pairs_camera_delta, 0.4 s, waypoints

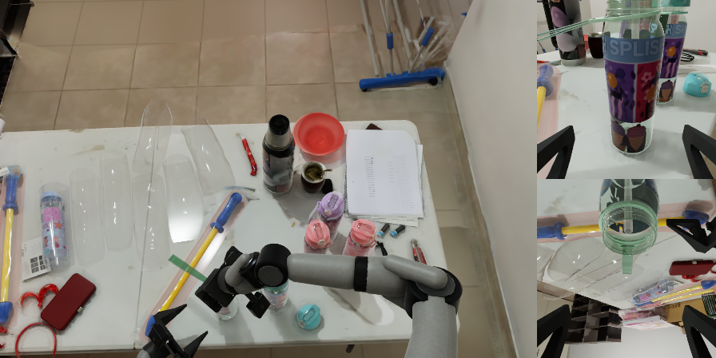R -121 226 1106, -43 14 89, -58 72 -39, 87. L -192 363 1233, 76 -55 36, 65 66 -37, 87. Camera 1354, -1 -48 -88

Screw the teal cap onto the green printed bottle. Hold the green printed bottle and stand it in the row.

R: position x=+2 y=+3 z=+0 rotation rx=-0.2 ry=+0.2 rz=-0.4 grip=+1 | L: position x=+0 y=+0 z=+0 rotation rx=-0.1 ry=+0.0 rz=+0.8 grip=+1
